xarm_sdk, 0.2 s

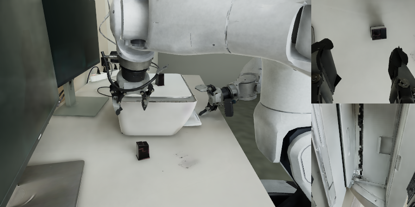R 251 -166 69, 93 29 -22, 21 6 98, 119. L 480 170 176, 16 -41 -90, -95 -31 -3, 62. Camera 384 705 393, 5 -93 -36, -100 -6 1
right.set_servo_cartesian([251.2, -165.5, 69.1, 102.8, -0.3, 107.2])
right.set_gripper_position(839)
left.set_servo_cartesian([479.9, 170.4, 176.2, -178.2, -26.0, -72.6])
left.set_gripper_position(441)

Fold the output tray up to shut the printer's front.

right.set_servo_cartesian([260.0, -163.7, 67.4, 102.3, -0.2, 107.2])
right.set_gripper_position(848)
left.set_servo_cartesian([457.2, 175.0, 128.0, -179.8, -26.2, -72.0])
left.set_gripper_position(447)
